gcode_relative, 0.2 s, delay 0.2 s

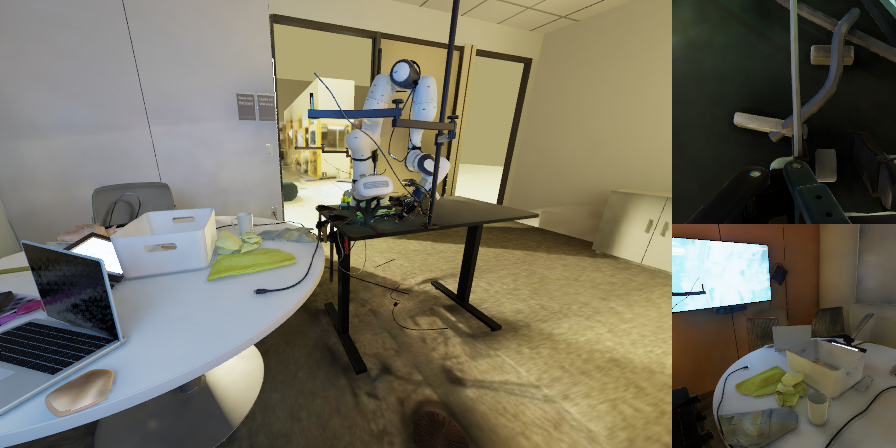R -145 168 113, 60 -10 -80, -32 -94 -12, 35. Camera 519 1218 445, -28 -91 -30, -96 29 0

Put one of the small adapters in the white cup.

G91 G1 X0.0 Y0.0 Z0.0 A0.0 B0.0 C0.0 S0.4
